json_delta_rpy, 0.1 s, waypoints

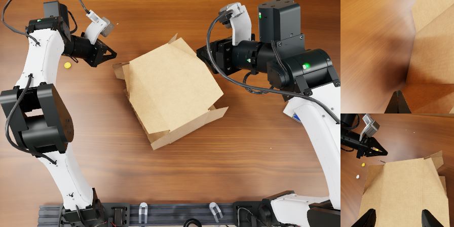R 357 -54 323, 46 64 -62, 49 -76 -42, 44. L 462 204 122, 21 -66 -72, -69 -62 37, 0. Camera 29 37 896, 30 -1 -95, -1 -100 0

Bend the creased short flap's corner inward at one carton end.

{"right": {"position": {"x": 10.3, "y": 29.9, "z": 10.0}, "rotation": {"roll": -12.7, "pitch": -16.4, "yaw": 14.9}, "grip": 0.53}, "left": {"position": {"x": 0.1, "y": -4.0, "z": 7.9}, "rotation": {"roll": -0.1, "pitch": -1.7, "yaw": -0.4}, "grip": 0.01}}
